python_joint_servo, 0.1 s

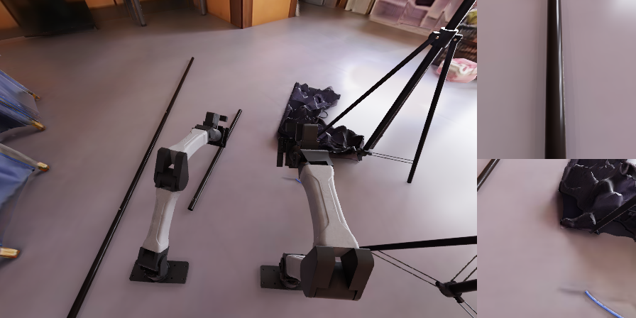R joints 0 73 72 -40 1 -1, 343 -239 232, 75 -3 -66, -2 -100 2, 74. L joints -14 142 125 -28 0 0, 599 76 54, 67 -18 -72, -26 -97 0, 57. Camera -130 -66 800, 65 4 -76, 5 -100 -1
right.servo_j([-0.008, 1.270, 1.258, -0.702, 0.020, -0.014])
right.gripper.move(0.074)
left.servo_j([-0.248, 2.484, 2.176, -0.493, 0.006, 0.008])
left.gripper.move(0.057)

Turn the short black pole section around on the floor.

left.servo_j([-0.248, 2.532, 2.161, -0.488, 0.003, 0.000])
